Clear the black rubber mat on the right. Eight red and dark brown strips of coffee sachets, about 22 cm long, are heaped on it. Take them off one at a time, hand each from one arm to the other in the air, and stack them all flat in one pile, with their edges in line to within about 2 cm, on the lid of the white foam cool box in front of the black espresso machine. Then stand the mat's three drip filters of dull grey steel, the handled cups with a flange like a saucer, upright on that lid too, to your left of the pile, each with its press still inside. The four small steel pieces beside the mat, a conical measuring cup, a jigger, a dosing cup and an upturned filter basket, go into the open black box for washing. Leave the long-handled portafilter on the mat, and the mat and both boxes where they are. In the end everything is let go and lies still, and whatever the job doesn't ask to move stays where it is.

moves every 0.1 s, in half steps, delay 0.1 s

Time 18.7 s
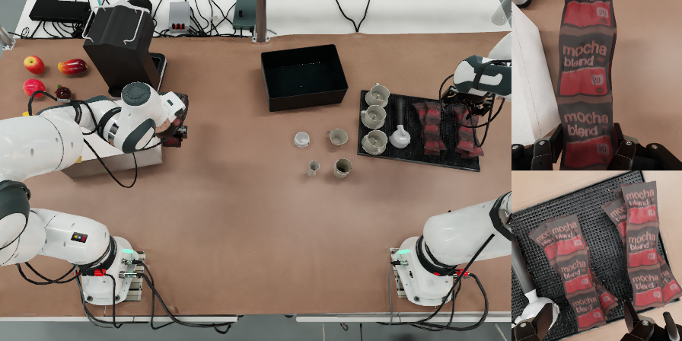C567 R667756416501600500590499456081e635630317 L416757391500598520600500497057e372627291

R594526521500492504500 L432490513506478500490
R568524521500494504500 L448490509506482500490
R560522519498494504500 L452488507504484500490
R552522519 L456488509504486500490
R550520517500496504500 L456488509504488500490
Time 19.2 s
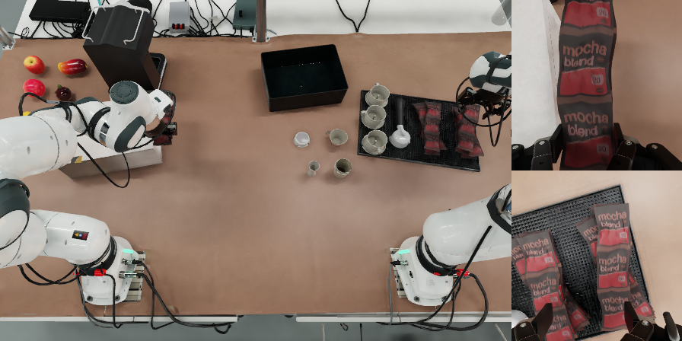C567 R682758417502600500592499461081e638631323 L407758393499598521600499509057e372627290

R544518513 L460488509504490502490
R538518511500498504500 L464488507506492502490
R532516510 L470488506506494502490
R526514510498498504500 L472488506506494502490
R524514510 L474486504504494502490
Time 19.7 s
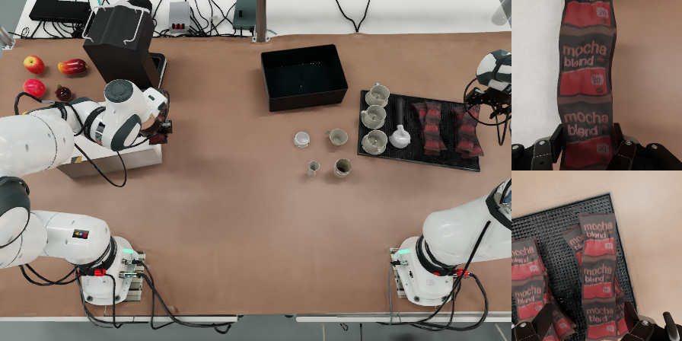C567 R689759418502600500593498463081e639633327 L403758394498598521599499514057e372627290

R524516510 L474486506504494502490
R522516508498498506500 L472486506504496502490
R522516506 L472486506504496502490
R516514504 L476486504504496502490
R510512504 L478486504
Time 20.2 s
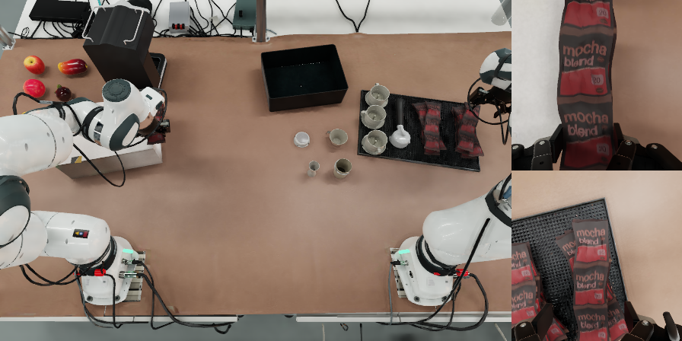C567 R693759419502600500593498464081e640634329 L401759395498598520599499517057e372627290

R504512504 L482486502
R500512504 L484486502
R500512502498502506500 L484486502
R500512502498502506500 L484486502
R502510502 L488490500
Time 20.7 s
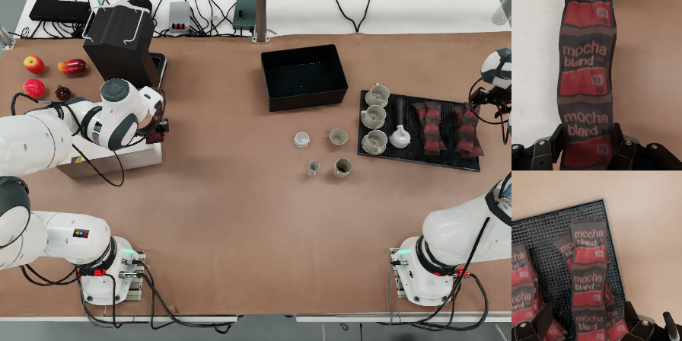C567 R693760420502600500593499464081e640634330 L400758395497598521598499518057e372627290

R502508502 L492494498
R500504502
hold
R496498502
R496496500 L504504500
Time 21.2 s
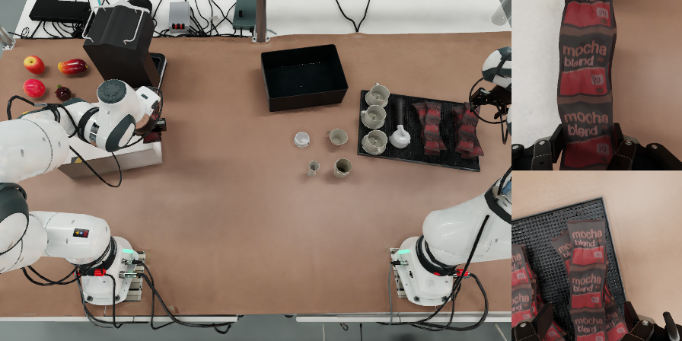C567 R694761420500600499593500464081e640635332 L398756395496597523598499518057e371627287

R496496500 L504502502
R498498498 L504502502
R498498498 L504502502
R498498498 L504502502
R498498498 L504502502
R498498498 L504502502
R502514510 L484504498
R508532522 L464504495
R513554538 L440506491500502500490
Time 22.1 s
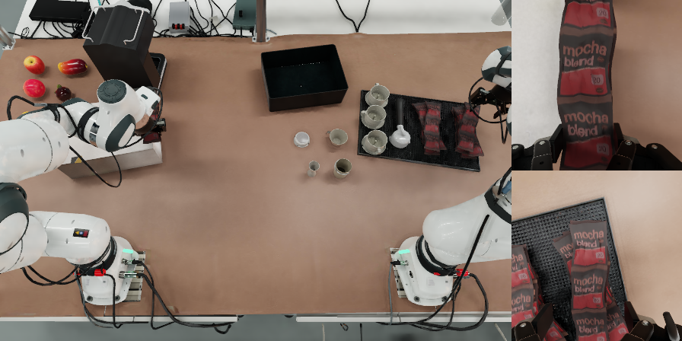C567 R693762420500600499593500464081e641636333 L398757395496597522598500519057e371627287

R523574550 L420506487
R529590554 L414514483
R531600552 L414520481506504500490
R527590540 L440524485508504500490
R522574530 L462526489508506500490
